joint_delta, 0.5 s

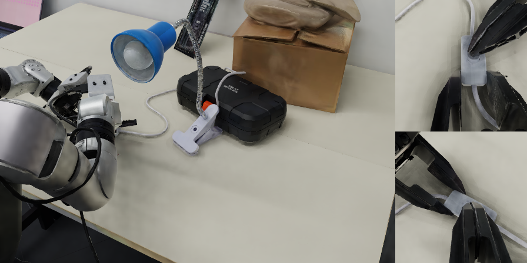R joints -45 2 24 14 5 53 12, 367 61 29, 57 54 -62, 69 -72 0, 0. L joints -64 25 -31 84 -11 -24 -70, 366 90 14, 16 -80 -58, -98 -21 1, 25. Camera -216 -490 587, 70 38 -60, 48 -88 0

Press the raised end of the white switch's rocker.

R519512513526491466485500 L500500500500501500500489
